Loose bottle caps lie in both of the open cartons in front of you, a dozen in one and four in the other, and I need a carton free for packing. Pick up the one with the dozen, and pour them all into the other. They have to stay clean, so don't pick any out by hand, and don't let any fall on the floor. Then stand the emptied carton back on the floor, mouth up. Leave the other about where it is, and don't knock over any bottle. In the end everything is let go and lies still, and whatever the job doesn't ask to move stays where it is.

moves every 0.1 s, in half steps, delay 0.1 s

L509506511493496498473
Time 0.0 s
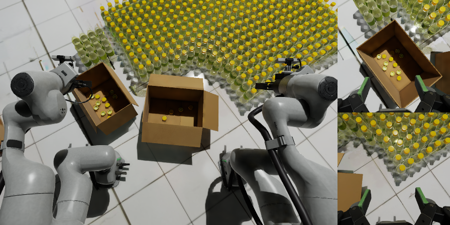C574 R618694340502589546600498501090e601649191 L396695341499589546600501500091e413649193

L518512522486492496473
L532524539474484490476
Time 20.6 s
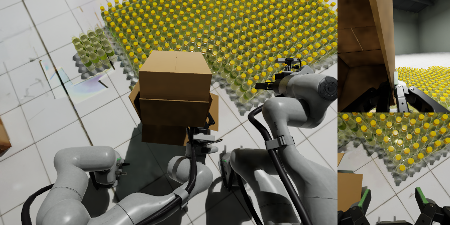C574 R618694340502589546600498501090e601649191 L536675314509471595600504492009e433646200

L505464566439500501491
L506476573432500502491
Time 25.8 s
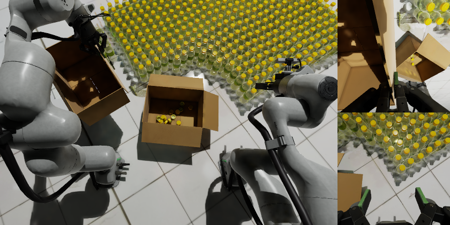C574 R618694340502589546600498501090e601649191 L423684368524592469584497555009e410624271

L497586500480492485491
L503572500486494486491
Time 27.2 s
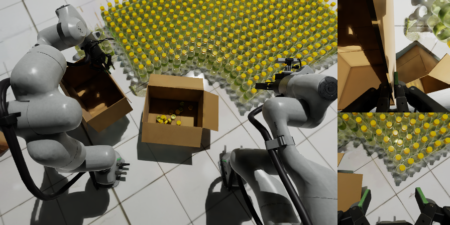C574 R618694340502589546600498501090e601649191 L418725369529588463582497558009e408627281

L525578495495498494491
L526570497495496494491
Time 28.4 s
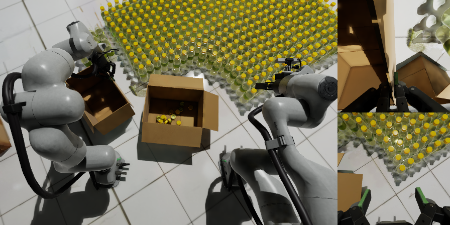C574 R618694340502589546600498501090e601649191 L418744369530588463582497558009e407630288

L527518496496498495491
L527514496496498495491
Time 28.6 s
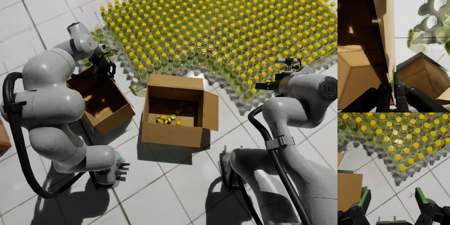C574 R618694340502589546600498501090e601649191 L418745369530588462582497558009e407630288

L526512497498498494491
L526510497498498494491
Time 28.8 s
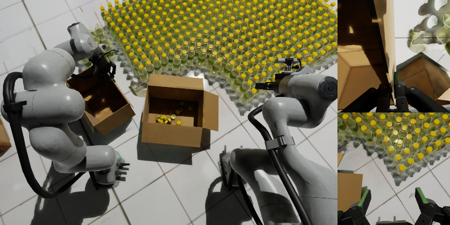C574 R618694340502589546600498501090e601649191 L418745369530588462582497558009e407630288

L523510497
L519508498
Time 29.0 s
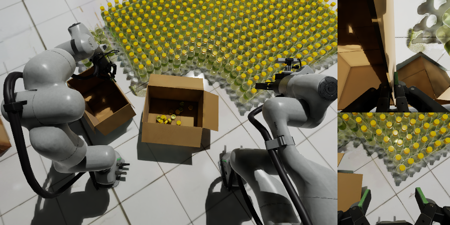C574 R618694340502589546600498501090e601649191 L419745369531587462582496558009e407630288

L519506498
L519506498
L519506498
L516506497
L516506497
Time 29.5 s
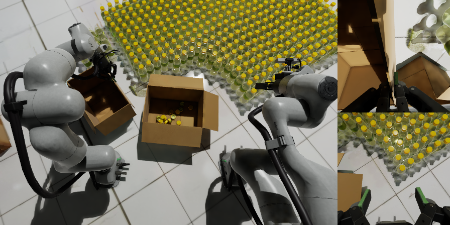C574 R618694340502589546600498501090e601649191 L419745369531587462582496558009e407630289

L513506497
L513506497
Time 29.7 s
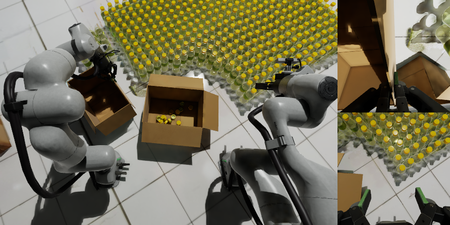C574 R618694340502589546600498501090e601649191 L420745369531587462581496558009e407630289

L513506497
L512506498
L509504498
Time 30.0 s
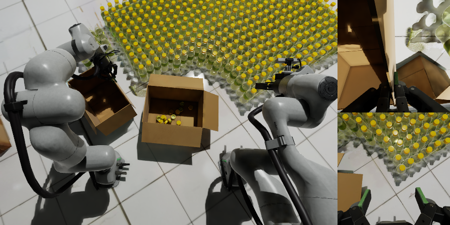C574 R618694340502589546600498501090e601649191 L420746368532587462581496558009e407630289

L506504501
L504504499
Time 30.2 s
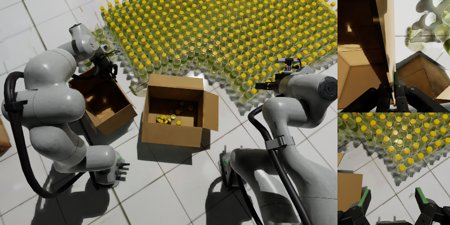C574 R618694340502589546600498501090e601649191 L421746368532587462581495558009e407630289

L504504499
L504504499
L504504499
L504504499
L504504499
L503504500
L503504500
L503504500
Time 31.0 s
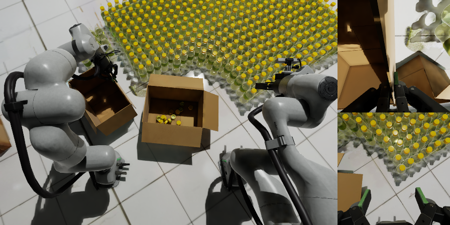C574 R618694340502589546600498501090e601649191 L421746368532587462581495558009e407630289

L503504500
L503504500498498501532
L503504500498500501532
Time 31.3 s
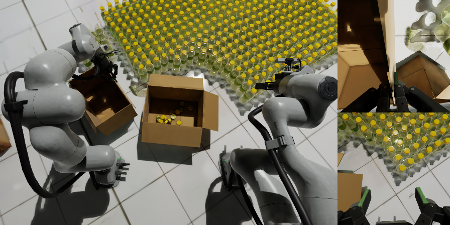C574 R618694340502589546600498501090e601649191 L421746368533587462581495558010e407630289

L500504500498500501531
L496500501500498503522
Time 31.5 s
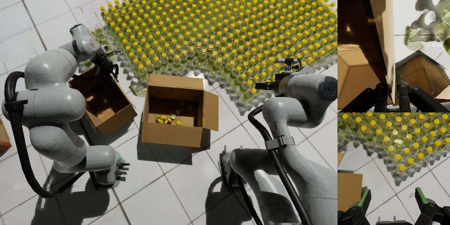C574 R618694340502589546600498501090e601649191 L422747368533586461581495558028e408630289

L491496505501498502513
L489494506
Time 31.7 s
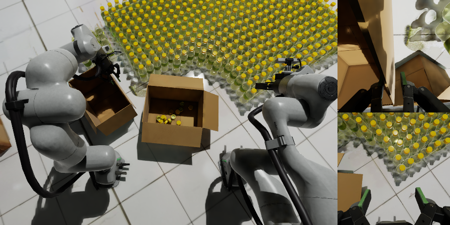C574 R618694340502589546600498501090e601649191 L423747368533586461581495558041e408630289

L488494505
L488494505
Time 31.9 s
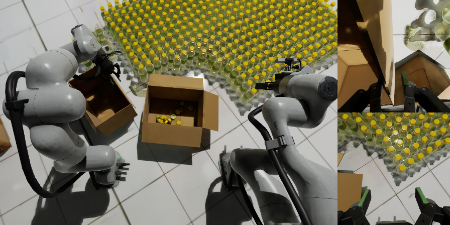C574 R618694340502589546600498501090e601649191 L423747368533586461581495558041e408630289

L488494505
L488494505
L488494505
L487494503
L488494502
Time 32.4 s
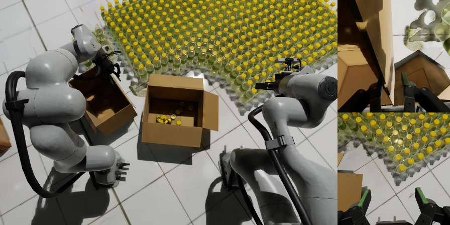C574 R618694340502589546600498501090e601649191 L423747368533586461581495558041e408630289

L490466500500500503523
L493438501500500503523
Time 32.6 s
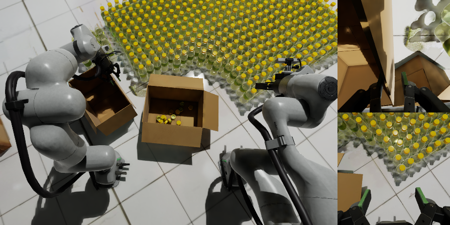C574 R618694340502589546600498501090e601649191 L422747368533586462581495559044e408630289

L492396499500500503538
L492362496500500503529
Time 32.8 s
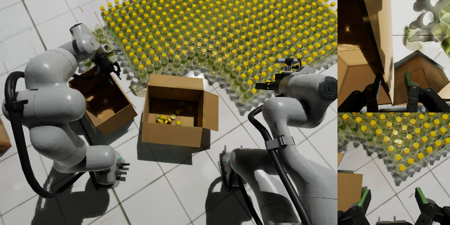C574 R618694340502589546600498501090e601649191 L423742369533586462581495559061e408630287

L489358493500500503529
L488368492498502504520
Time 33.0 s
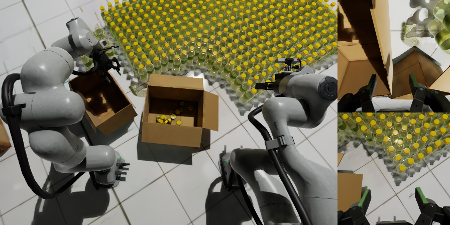C574 R618694340502589546600498501090e601649191 L423732370534587463580494559079e408628284

L485412489497502503512
L485452489495502504500
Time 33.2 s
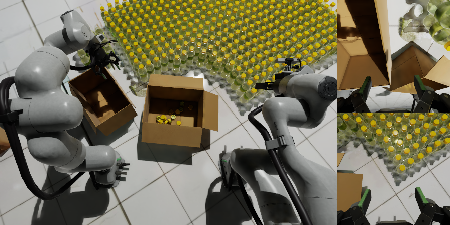C574 R618694340502589546600498501090e601649191 L423723370534587464580493559091e408627281

L484482490495502504500
L484492490494502505500
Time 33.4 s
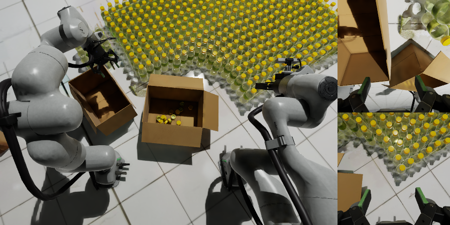C574 R618694340502589546600498501090e601649191 L423722370534587464580493559091e408626280

L485494491494502505500
L485494491494502505500
L485494491495502504500
L485494491495502504500
L485494491495502504500
L485494491495502504500
L485494491495502504500
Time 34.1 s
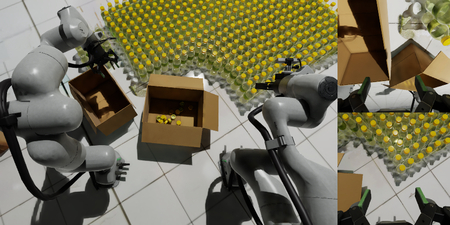C574 R618694340502589546600498501090e601649191 L423722369534587464580493559091e408626280

L486494493495502504500
L490494498
